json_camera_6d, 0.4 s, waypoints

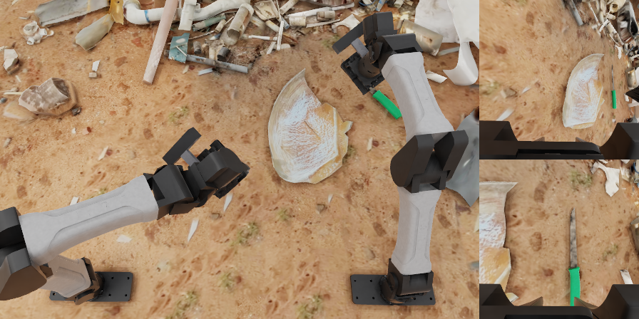R 365 -207 933, 10 -5 99, 78 -61 -12, 44. L 1 35 784, 29 -30 91, 67 -62 -42, 44. Camera 910, -1 -39 -92
{"right": {"position": [0.365, -0.207, 0.933], "rotation": [-0.614, -0.789, 0.022, 0.782, -0.612, -0.116], "gripper": 0.044}, "left": {"position": [0.001, 0.035, 0.784], "rotation": [-0.688, -0.725, -0.026, 0.666, -0.617, -0.418], "gripper": 0.044}}

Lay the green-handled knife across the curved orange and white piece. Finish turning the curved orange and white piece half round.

{"right": {"position": [0.472, -0.194, 0.952], "rotation": [-0.499, -0.852, -0.156, 0.822, -0.523, 0.225], "gripper": 0.044}, "left": {"position": [0.099, 0.082, 0.845], "rotation": [-0.871, -0.491, 0.016, 0.400, -0.728, -0.556], "gripper": 0.044}}
